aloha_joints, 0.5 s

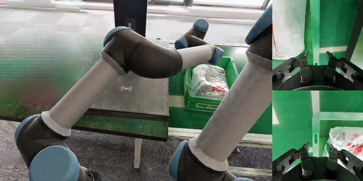R joints -214 -61 109 -146 -84 146, 591 -453 23, 17 1 -98, 0 100 1, 50. L joints -218 -27 45 -119 -81 143, 809 -172 19, 24 1 -97, 0 100 1, 50. Camera -126 18 702, 67 10 -73, 16 -99 2
[-3.807, -0.467, 0.782, -2.073, -1.418, 2.490, 0.59, -3.734, -1.063, 1.895, -2.542, -1.469, 2.555, 0.59]

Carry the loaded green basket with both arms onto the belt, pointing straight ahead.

[-3.817, -0.679, 0.910, -1.992, -1.417, 2.480, 0.59, -3.796, -1.240, 1.819, -2.285, -1.461, 2.493, 0.59]
